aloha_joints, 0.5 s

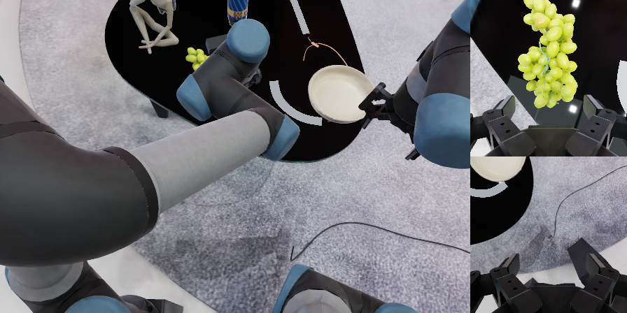R joints -204 -117 116 -90 -90 18, 328 -245 321, 1 -1 -100, -66 -75 0, 85. L joints -220 -75 112 -136 -73 -59, 559 51 133, 29 14 -95, 35 -94 -3, 85. Camera 21 37 882, 43 -1 -90, 2 -100 2
[-3.847, -1.304, 1.958, -2.367, -1.266, -1.027, 1.00, -3.552, -2.050, 2.031, -1.566, -1.572, 0.320, 1.00]

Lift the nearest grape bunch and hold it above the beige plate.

[-3.860, -1.270, 1.956, -2.399, -1.253, -1.086, 1.00, -3.552, -2.050, 2.031, -1.566, -1.572, 0.320, 1.00]
